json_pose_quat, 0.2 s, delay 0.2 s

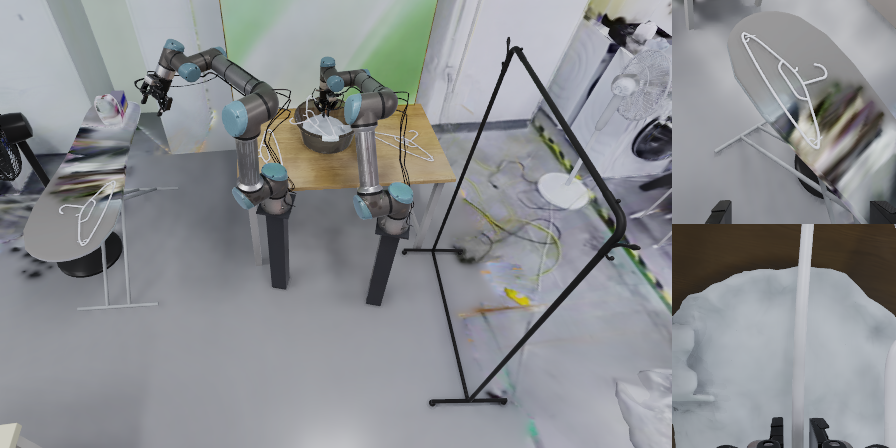R 569 153 165, 1 -1 -100, -49 87 -1, 20. L 76 862 394, -33 41 -85, 37 88 28, 87. Camera -1387 -127 1539, 65 5 -76, 16 -98 7
{"right": {"position": [0.569, 0.153, 0.165], "rotation": [0.006, -0.256, 0.967, -0.005], "gripper": 0.020}, "left": {"position": [0.076, 0.862, 0.394], "rotation": [0.206, -0.158, -0.949, -0.180], "gripper": 0.087}}

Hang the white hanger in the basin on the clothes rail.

{"right": {"position": [0.567, 0.153, 0.162], "rotation": [0.006, -0.256, 0.967, -0.006], "gripper": 0.000}}
